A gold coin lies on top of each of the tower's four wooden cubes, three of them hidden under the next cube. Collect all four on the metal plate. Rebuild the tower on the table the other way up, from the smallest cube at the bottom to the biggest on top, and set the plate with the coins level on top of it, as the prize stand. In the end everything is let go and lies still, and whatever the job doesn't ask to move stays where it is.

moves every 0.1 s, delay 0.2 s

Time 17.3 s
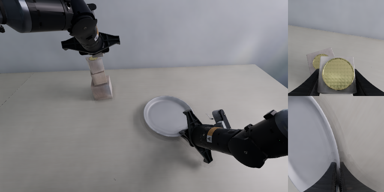C545 R528607312466575557538566435003 L454552364485567573598501519038

R502508493 L539514477501527500490
R503508492 L539519477501527500490
R502508492 L539522476501526499490
R503507493 L538526477501525499490
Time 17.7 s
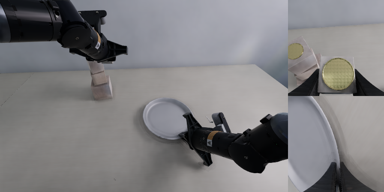C545 R528607311465575556538566435003 L465555357506567574600501491038

R502504496 L536529477501524499490
R502503498 L529523482500519499490
R502503498 L528523483500517499490
R502503498 L530526482500517498490
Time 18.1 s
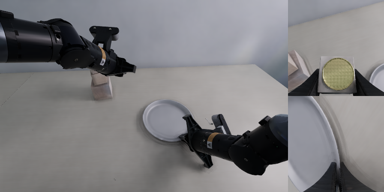C545 R528608310465575556539566435003 L475563350524567570594502466038

R502503498 L530530480500517498490
R502503498 L531535479500516499490
R501502498 L531536479500515499490
R501502498 L532536478500515499490
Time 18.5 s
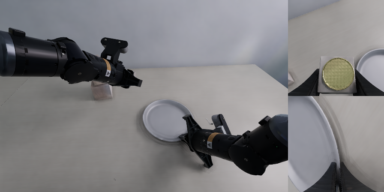C545 R528608310465575556539566435003 L483570344537567565586501450038

R502502498 L524527483500511499490
R501502498 L524527483500510499490
R501502498 L526529481500510499490
R501502498 L530535478501512500490
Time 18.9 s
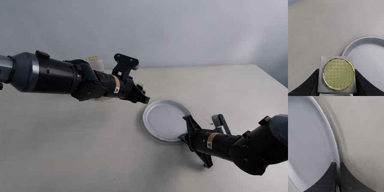C545 R528608310465575556539566435003 L491579339545567559579501439038

R501502498 L522528483500508499490
R501502498 L521527484500506499490
R501502498 L523528483500506499490
R501502498 L527533479500507499490
